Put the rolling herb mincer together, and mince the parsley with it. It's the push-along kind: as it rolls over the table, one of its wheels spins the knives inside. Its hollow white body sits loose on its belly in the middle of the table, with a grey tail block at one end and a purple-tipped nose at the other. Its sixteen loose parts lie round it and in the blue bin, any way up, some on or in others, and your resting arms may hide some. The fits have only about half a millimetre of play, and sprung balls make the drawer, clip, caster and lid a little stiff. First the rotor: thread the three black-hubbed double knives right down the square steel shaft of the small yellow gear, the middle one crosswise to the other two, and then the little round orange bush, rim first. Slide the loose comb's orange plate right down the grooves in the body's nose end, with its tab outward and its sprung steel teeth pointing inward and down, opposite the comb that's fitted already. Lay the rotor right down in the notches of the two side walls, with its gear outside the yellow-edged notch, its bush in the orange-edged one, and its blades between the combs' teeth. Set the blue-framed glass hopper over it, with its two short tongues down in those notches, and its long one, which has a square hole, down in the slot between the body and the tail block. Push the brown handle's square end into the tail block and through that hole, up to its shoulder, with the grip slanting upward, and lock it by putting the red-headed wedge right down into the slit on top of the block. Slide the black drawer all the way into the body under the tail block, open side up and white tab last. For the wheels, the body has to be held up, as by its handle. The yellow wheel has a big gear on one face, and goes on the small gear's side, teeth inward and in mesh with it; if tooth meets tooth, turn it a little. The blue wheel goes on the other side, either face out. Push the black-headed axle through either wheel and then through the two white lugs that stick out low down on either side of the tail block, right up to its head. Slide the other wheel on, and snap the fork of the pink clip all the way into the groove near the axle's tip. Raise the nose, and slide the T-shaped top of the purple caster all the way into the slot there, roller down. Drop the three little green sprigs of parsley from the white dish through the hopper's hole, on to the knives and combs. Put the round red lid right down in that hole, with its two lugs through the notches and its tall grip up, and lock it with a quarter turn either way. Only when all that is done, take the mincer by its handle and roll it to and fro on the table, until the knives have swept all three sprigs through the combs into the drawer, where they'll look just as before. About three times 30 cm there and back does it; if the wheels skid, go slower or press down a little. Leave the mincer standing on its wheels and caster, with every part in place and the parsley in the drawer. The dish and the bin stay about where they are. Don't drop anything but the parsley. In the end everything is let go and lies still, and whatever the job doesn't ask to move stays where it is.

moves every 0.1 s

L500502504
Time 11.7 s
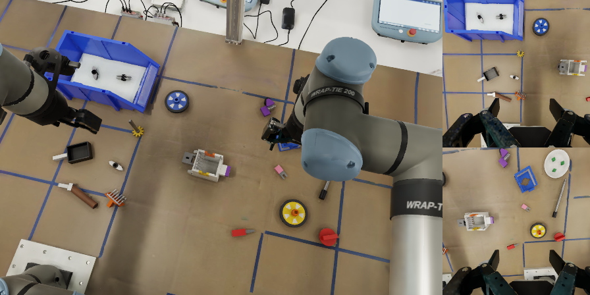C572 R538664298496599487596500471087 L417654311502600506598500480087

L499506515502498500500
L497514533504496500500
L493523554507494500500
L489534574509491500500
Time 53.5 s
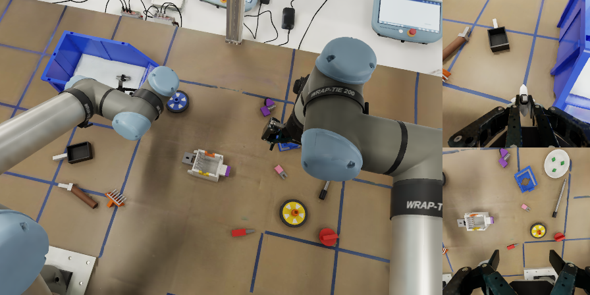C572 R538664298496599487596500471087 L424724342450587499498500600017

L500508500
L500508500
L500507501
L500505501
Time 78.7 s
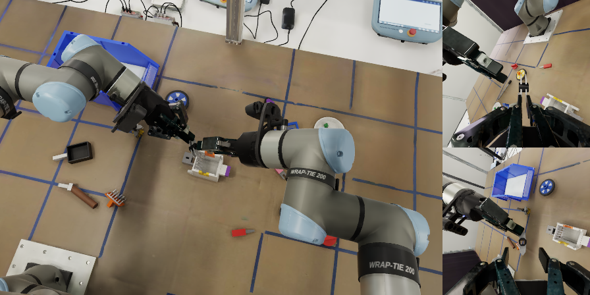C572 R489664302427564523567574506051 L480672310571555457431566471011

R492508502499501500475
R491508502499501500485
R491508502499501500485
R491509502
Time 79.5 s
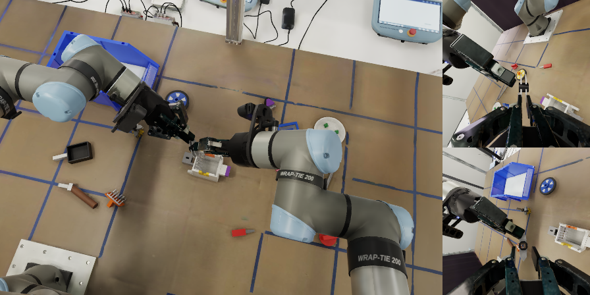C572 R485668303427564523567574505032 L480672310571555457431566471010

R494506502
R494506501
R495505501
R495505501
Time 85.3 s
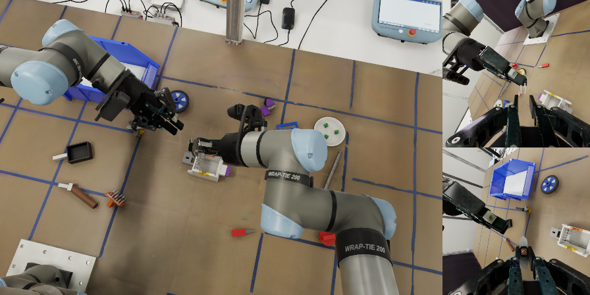C572 R480672305427565523567574506018 L472666315571555457431566471022

L498497501
L499498501
hold
hold
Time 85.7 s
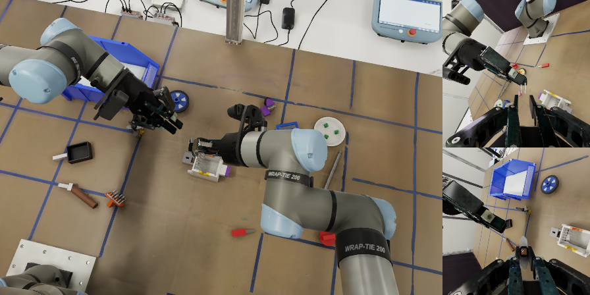C572 R480672305427565523567574506018 L472666315571555457431566471022

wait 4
L499501500
L496502501503501500500
L492504502506503500500
L486506503510506499500
L480509505515509499500
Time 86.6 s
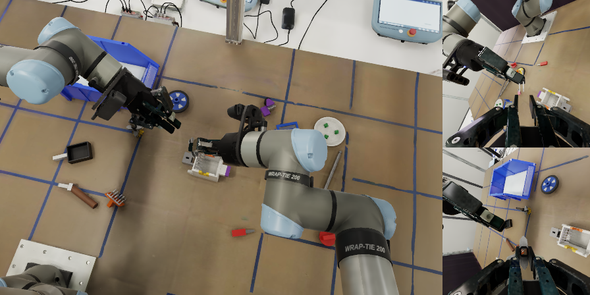C572 R480672305427565523567574506018 L470666316571557458431568475022

L474511507519512499500
L467513509523515499500
L461515511526518499500
L456516512529521499500
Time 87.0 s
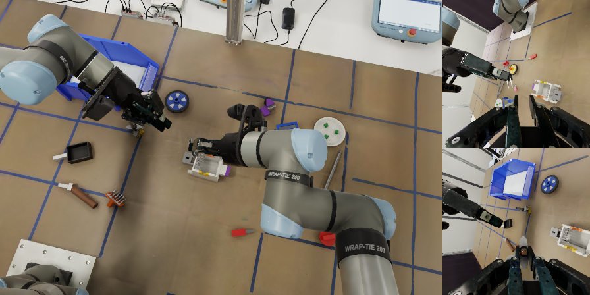C572 R480672305427565523567574506018 L463669318566564461430571496022

L451517514531523500500
L446517515533526501500
L441518516534528502500
L437518517535530503500
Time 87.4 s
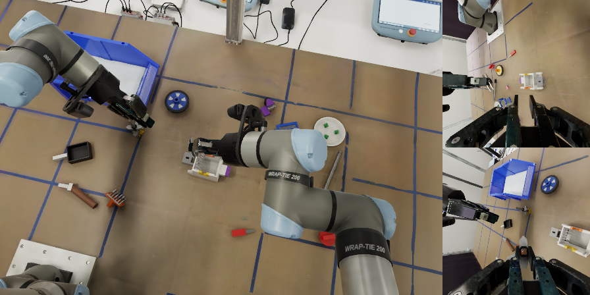C572 R480672305427565523567574505018 L450673321558574467432567530022

L433517518535533504500
L430516518534534505500
L428515518533536507500
L426513518532537508500
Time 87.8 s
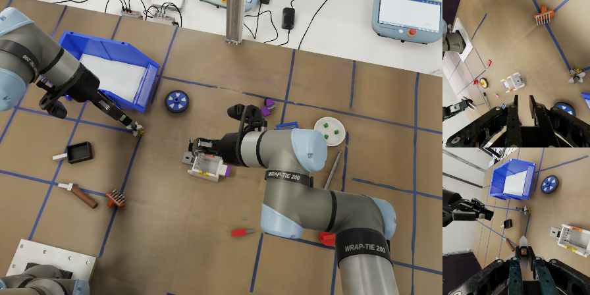C572 R480672305427565523567574505018 L434677326547585475443550565022

L424511517530538510500
L423509517528538511500
L423507515526538512500
L424505514523537513500
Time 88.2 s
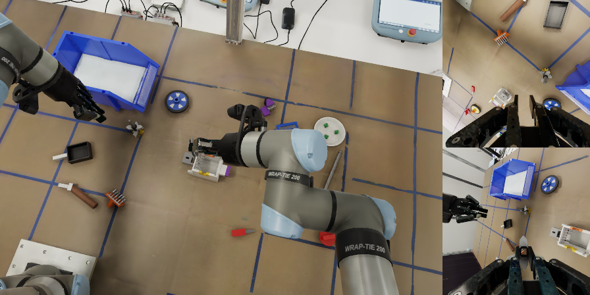C572 R480672305427565523567574505018 L415679330533593485465527590022

L426503512520536514500
L429501511518534514500
L432499509515533515500
L436498507513531514500
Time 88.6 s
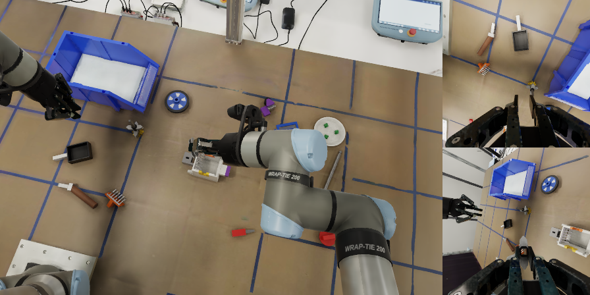C572 R480672305427565523567574505018 L398680332518598493490509599022

L441497506511528514500
L447496504508525513500
L454496503506522511500
L461496502505518510500
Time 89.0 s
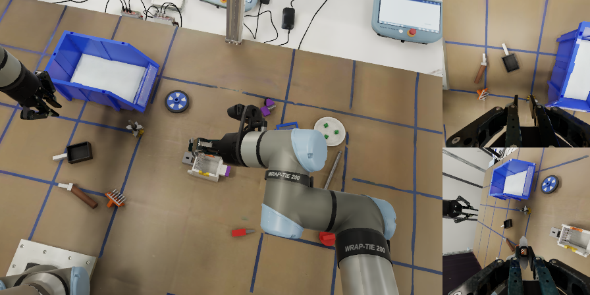C572 R480672305427565523567574505018 L385679334506600498512501599022

L469497501504514508500
L477498500502510506500
L486499500501507504500
L492500500501504502500
